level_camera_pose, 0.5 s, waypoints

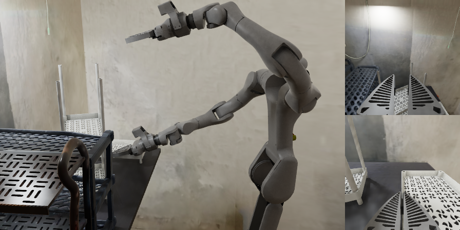R -304 920 1929, -92 37 12, 12 -1 99, 3. L -163 271 1610, -93 30 21, 22 0 98, 35. Base. Camera 969, 0 34 94, 100 0 0
R424730732408537512512499599003 L459568653407530521522500598035 B500500500

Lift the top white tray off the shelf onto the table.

R424730732408538511512500599036 L459568653407531520522500598036
